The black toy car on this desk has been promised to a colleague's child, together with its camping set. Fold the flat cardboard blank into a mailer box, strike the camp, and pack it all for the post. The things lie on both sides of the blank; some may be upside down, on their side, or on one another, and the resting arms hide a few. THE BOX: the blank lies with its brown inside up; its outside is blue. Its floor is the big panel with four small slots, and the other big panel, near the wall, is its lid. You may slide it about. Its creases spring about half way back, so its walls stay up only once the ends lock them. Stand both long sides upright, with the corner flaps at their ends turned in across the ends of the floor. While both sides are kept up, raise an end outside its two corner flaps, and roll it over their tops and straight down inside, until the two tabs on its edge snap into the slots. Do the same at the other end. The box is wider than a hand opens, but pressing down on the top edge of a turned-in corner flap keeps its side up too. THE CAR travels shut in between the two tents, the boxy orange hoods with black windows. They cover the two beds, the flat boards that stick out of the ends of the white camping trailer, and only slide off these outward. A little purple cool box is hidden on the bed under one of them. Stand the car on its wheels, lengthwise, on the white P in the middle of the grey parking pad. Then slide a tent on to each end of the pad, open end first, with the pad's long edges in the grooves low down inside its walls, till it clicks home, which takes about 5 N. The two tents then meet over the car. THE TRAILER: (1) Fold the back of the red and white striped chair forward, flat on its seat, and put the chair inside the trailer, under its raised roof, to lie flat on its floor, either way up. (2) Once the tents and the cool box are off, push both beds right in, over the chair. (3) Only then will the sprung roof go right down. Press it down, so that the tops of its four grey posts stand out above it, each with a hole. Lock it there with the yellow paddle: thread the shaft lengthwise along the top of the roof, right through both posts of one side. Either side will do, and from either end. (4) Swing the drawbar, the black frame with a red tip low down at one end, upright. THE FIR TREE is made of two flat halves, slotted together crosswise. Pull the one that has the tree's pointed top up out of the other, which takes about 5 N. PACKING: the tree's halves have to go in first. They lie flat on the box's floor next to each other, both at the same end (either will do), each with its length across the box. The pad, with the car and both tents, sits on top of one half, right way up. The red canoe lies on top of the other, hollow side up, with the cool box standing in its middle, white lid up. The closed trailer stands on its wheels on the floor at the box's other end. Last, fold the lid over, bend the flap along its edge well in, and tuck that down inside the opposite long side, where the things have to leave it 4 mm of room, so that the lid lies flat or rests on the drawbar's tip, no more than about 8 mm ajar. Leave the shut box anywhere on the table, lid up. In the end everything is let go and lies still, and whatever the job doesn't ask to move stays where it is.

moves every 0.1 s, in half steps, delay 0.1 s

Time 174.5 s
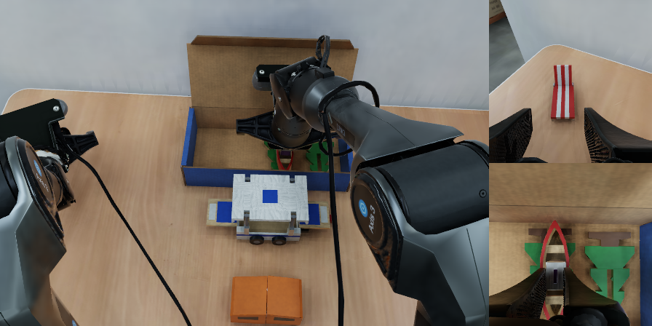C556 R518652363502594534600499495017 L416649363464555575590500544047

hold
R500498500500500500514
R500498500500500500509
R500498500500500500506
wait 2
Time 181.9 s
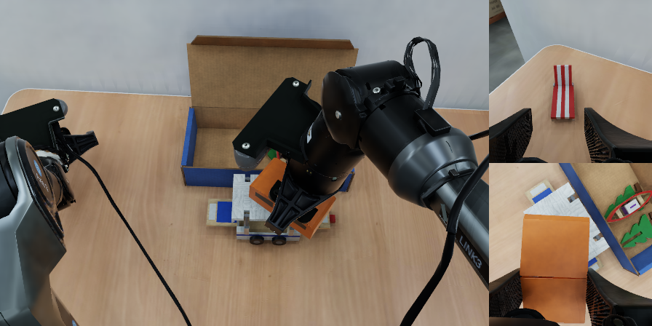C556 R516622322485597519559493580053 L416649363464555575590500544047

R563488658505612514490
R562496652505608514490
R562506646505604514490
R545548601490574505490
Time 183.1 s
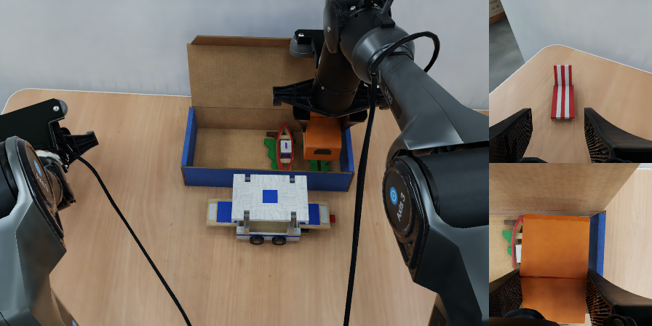C556 R530637361501599517600500495053 L416649363464555575590500544047

R506488500
R504492500
hold
hold
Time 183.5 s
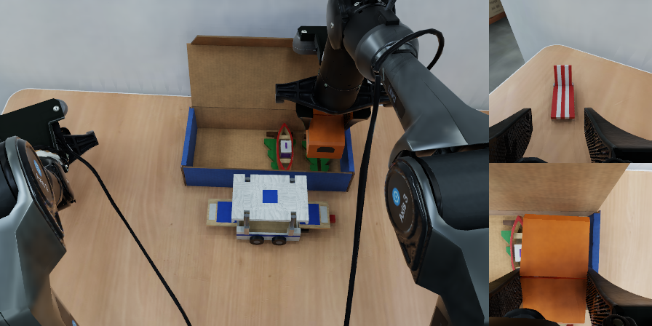C556 R531635361502598517600499494053 L416649363464555575590500544047

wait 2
R500526498
R498544498500498500490
R498548500
R496548502
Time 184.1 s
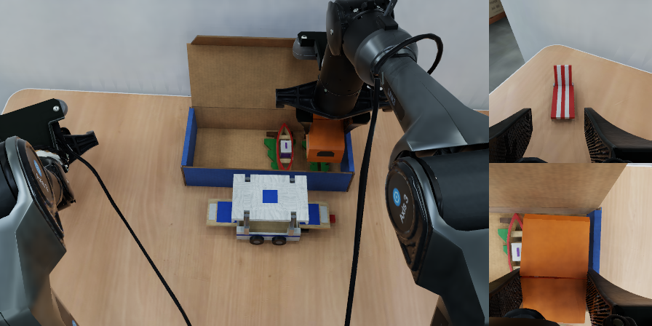C556 R531637360502599517600499495053 L416649363464555575590500544047

R496548504500496500490
R494546502
R494542500
R494536500
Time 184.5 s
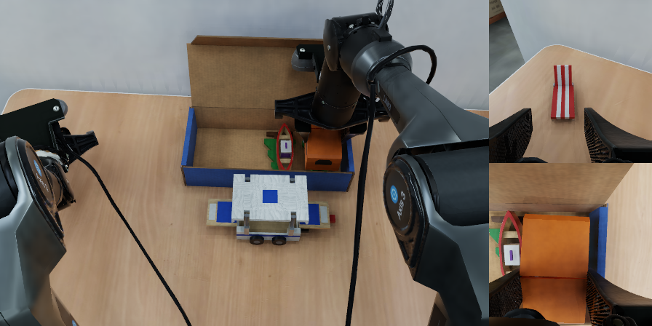C556 R531643360501598517600499495053 L416649363464555575590500544047

R494532502
R494532502
R494532500
R494534500
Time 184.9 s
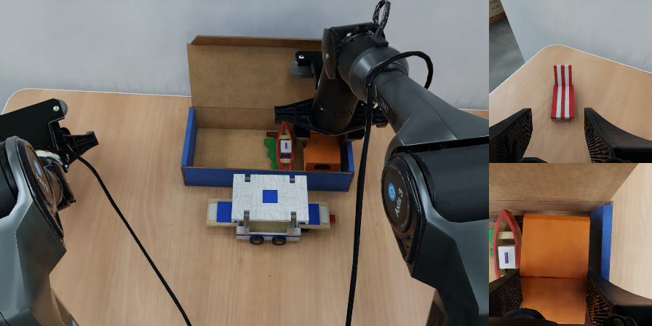C556 R531646360501598517600500495053 L416649363464555575590500544047

R494528500
R494522500
R494516500
R494516500500496500514
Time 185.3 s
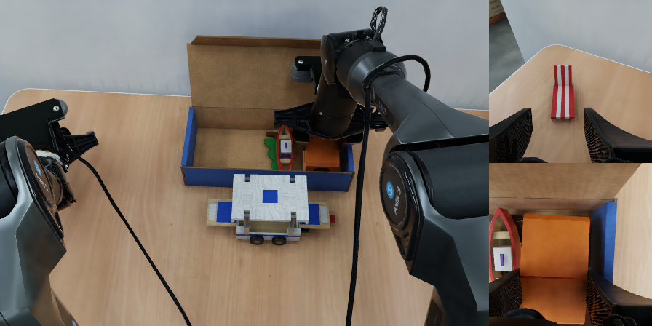C556 R531648360501598517600500495053 L416649363464555575590500544047

R494514500500496500507
R494514500
R496514496
R498514496
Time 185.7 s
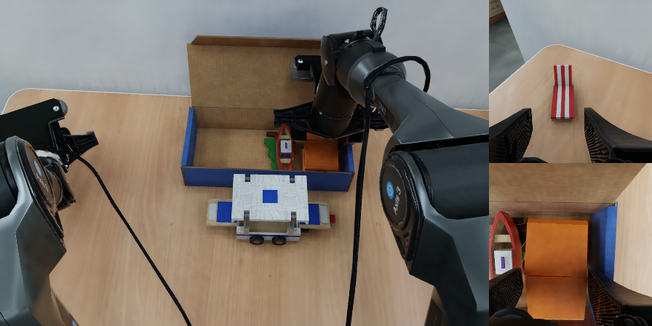C556 R531648361501598519600500495060 L416649363464555575590500544047

R498510496
R500506498
hold
hold
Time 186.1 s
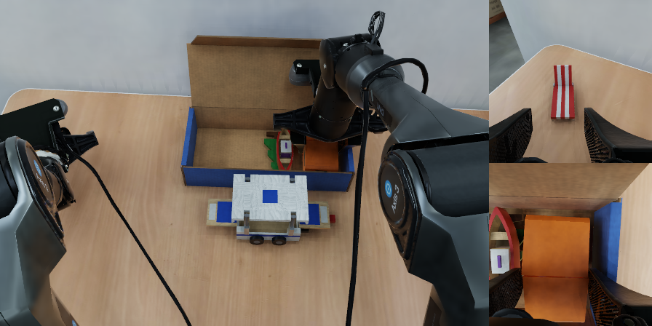C556 R531650360501598518600499496060 L416649363464555575590500544047

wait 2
R499478490 L493516513
R499458484 L490528523
R499452480 L488532527
R499450478 L492530523
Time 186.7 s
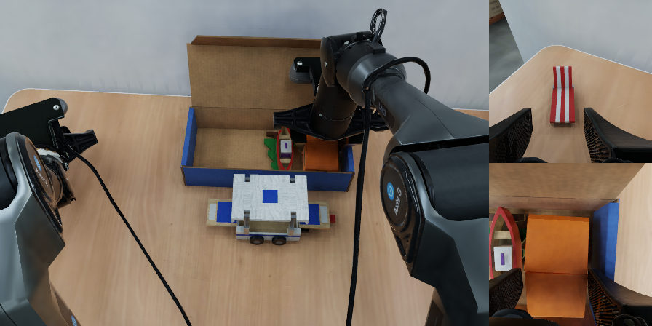C556 R531647360501598518600500496060 L415651365464555575590500544047

R499454480 L493524520
R499460484 L495522518
R499464486 L497520516
R499466490 L499518514
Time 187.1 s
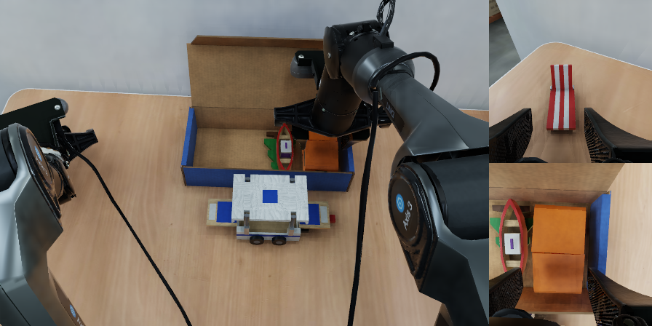C556 R531642357501598517600499497060 L414654368464555575590500544047

R499466492 L501516512
R500472494 L503512508
R500480496 L501514510
R500484498 L499516512
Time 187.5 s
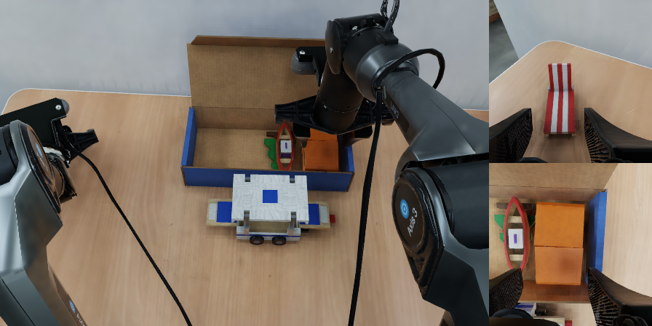C556 R531639356501599517600499497060 L414655369464555575590500544047

R500484498 L499516512
R500486498 L501514510
R498486498 L502510506
R498488500 L502508504
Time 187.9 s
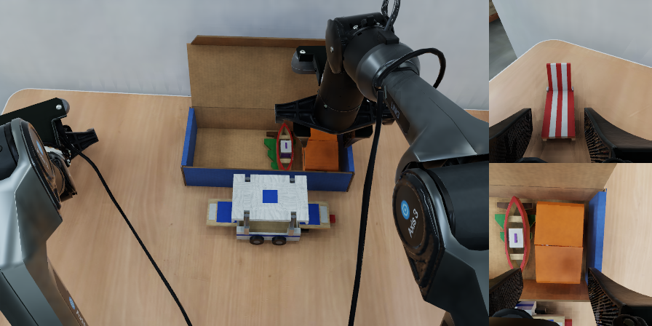C556 R531639356501599517600499497060 L413657371464555575590500543047

R500492500 L502508504
R500496500 L502508504500500500460
L502508504500500500460
L502506502500500500469
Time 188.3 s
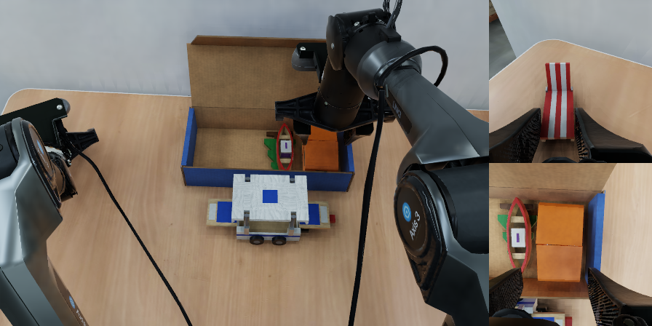C556 R531638356501598518600499497060 L413657371464555575590500543031

L502506500500500498474
L502504498500500498474
L502504498498500498474
L502504498
L502504498
L502504498
L502504498
L502504498
L502504498
L502504498
L502504498
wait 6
R497486486499530522490 L527470488496512506490
R494472474499556542490 L553438476495524514490
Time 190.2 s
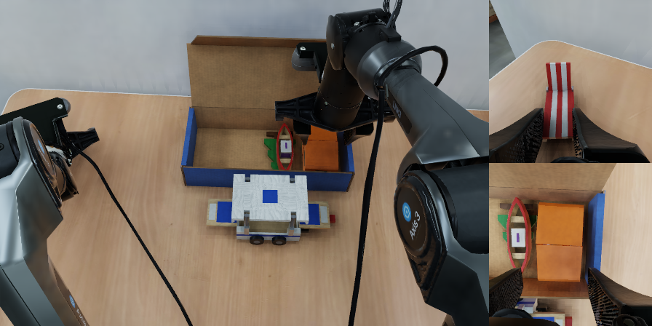C556 R531637356501598518600500496057 L413657371464555575590500543027

R491462462496576558485 L596428463494544528490
R489460461492584565489 L624420462501560542490
R487462461488584567485 L642426458505570548490
R485462463488584567489 L645428456511574549490
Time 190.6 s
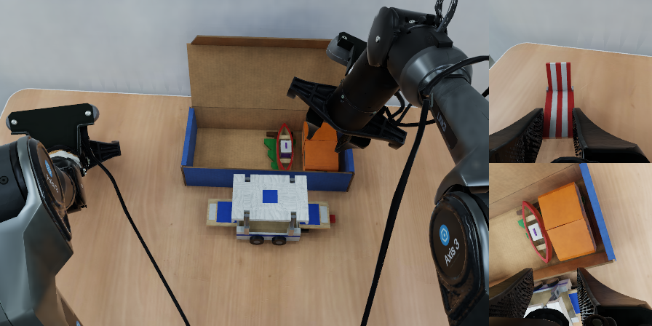C556 R529630350479596520586528457038 L429650364476557578597513520027

R485462463486584567485 L646424458519574549490
R486460465485584569490 L648424458523574547490
R488460467483582569485 L649422456529576544490
R488460469483582571489 L651424454533578544490
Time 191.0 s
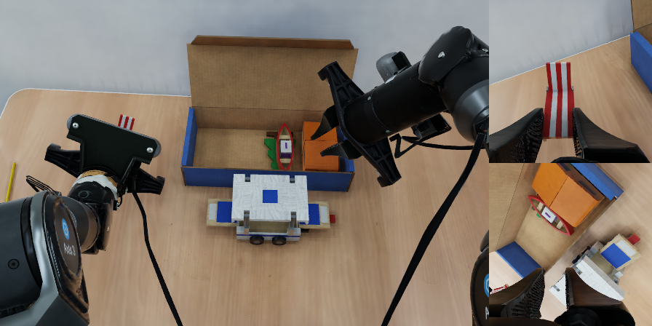C556 R527624343458587526548546425021 L450643356495552585593533485027

R488460469481580571485 L653424452537578542490
R490460469481578571490 L655426449539580539490
R495472480487552549500 L653426448543580537490
R500488494494528526500 L655426443546582535490
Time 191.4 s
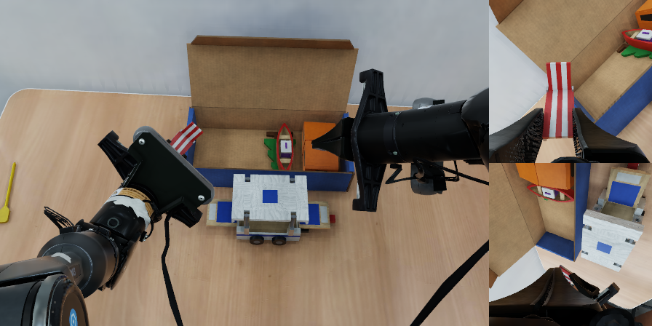C556 R524617337442571541491544411000 L474634347523543587569556454027

R504500502499512508500 L656426439550586533490
R506506504498506502500 L656428437552588531490
R506506502 L607444455537560518490
R506506502 L559456478526532506490
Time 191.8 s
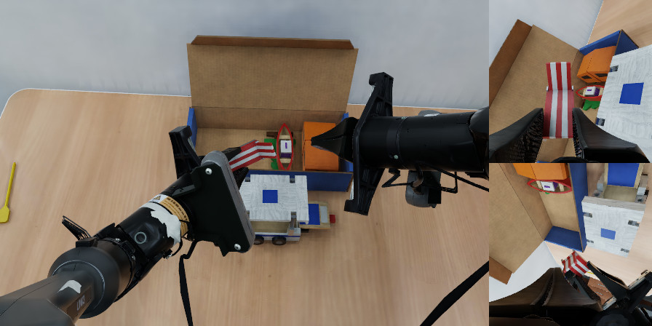C556 R523615336439565545477541411000 L500626337558533575527578444027

R504506502 L522464495516512499490
R502504502 L512466501514506497490
L510468501512506495490
L508470501512504495490
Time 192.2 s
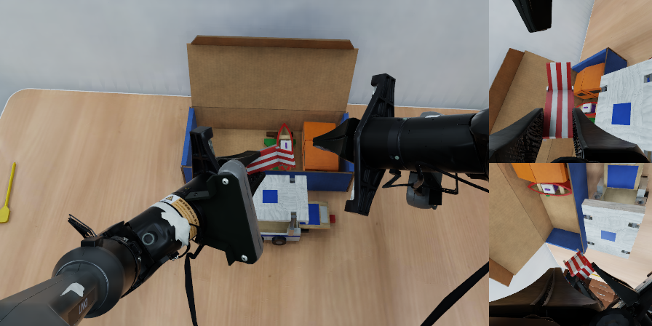C556 R524615336440565546476540412000 L504624335563532571521581446027

L508476501510504495490
L504484500506502498490
L500490502
L500496502
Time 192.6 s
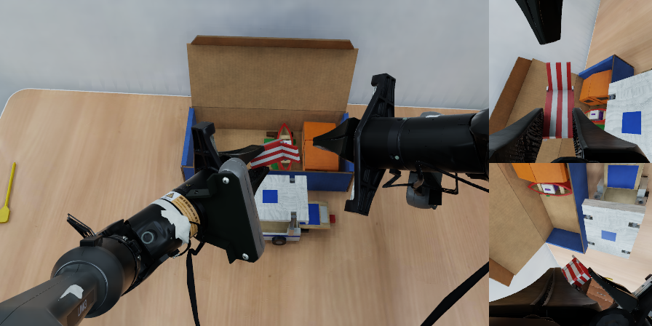C556 R524615336440565546476540412000 L506621335564528571521583449027

hold
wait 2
R480510501
R458520505500500502500
R448518496
